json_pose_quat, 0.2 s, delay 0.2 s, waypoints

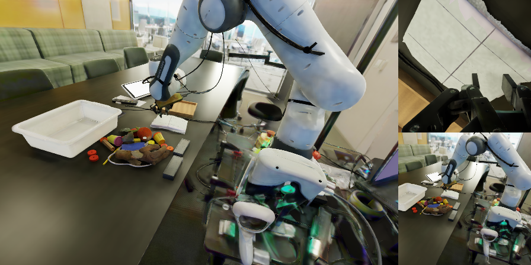R 600 -291 85, 4 -33 -94, 61 76 -24, 35. Camera 197 566 560, 17 -84 -52, -95 -28 15
{"arm": {"position": [0.600, -0.291, 0.085], "rotation": [0.070, 0.315, 0.934, -0.151], "gripper": 0.035}}

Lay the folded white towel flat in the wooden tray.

{"arm": {"position": [0.548, -0.275, 0.090], "rotation": [0.049, 0.138, 0.980, -0.138]}}
